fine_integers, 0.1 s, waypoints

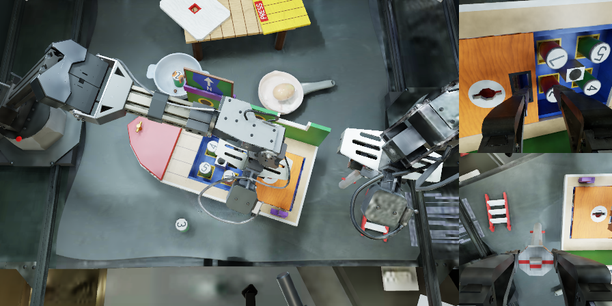R -154 -231 218, -1 0 -100, 33 94 -1, 38. L -106 -20 74, 6 17 -98, 30 94 18, 25. Camera -313 20 825, 30 -1 -95, 0 -100 1
-15369,-23122,21838,-5200,-30859,102,3768,-10613,-1954,7442,4800,30588,2799,2457

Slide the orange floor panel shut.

-15369,-23115,21828,-5199,-30823,68,2670,-10285,-792,7206,4749,30610,2813,2520
